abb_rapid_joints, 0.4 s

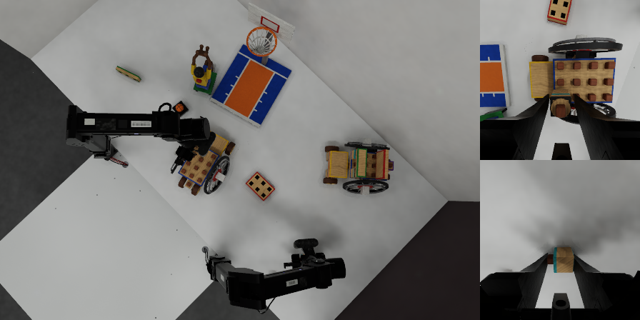R joints -42 102 72 -57 -2 -90, 249 -515 17, 1 0 -100, 75 -66 1, 42. L joints -43 99 91 -68 8 31, 256 35 142, 5 -26 -96, -97 -26 2, 43. Camera 244 -179 1233, 8 7 -99, 71 -70 0
T_ROB_R: MoveAbsJ [-41.6,101.6,71.9,-57.4,-1.9,-89.7], vmax, fine, tool0;
T_ROB_R: g_MoveTo 42.5;
T_ROB_L: MoveAbsJ [-42.9,98.8,90.7,-68.0,7.9,31.0], vmax, fine, tool0;
T_ROB_L: g_MoveTo 43.1;

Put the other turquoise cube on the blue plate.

T_ROB_R: MoveAbsJ [-37.9,99.9,77.2,-64.3,-8.0,-80.6], vmax, fine, tool0;
T_ROB_R: g_MoveTo 0.0;
T_ROB_L: MoveAbsJ [-41.8,99.2,98.9,-74.1,10.2,32.8], vmax, fine, tool0;
T_ROB_L: g_MoveTo 43.9;
